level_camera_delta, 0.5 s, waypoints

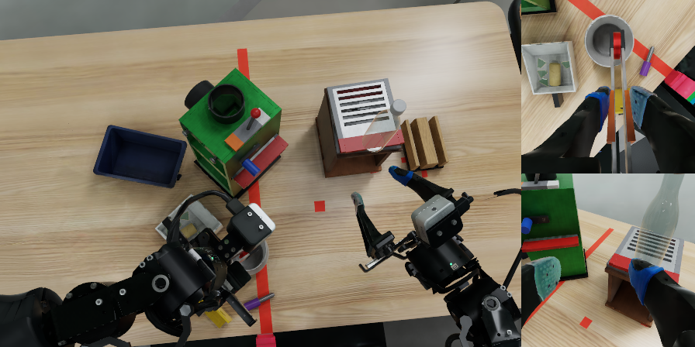R 155 596 150, -54 19 82, 83 -3 55, 56. L -46 648 47, 20 97 16, 66 -1 -75, 16. Camera 813, 0 96 26, 100 0 0

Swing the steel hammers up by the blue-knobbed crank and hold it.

R528487517508508506501 L501499500500500500484
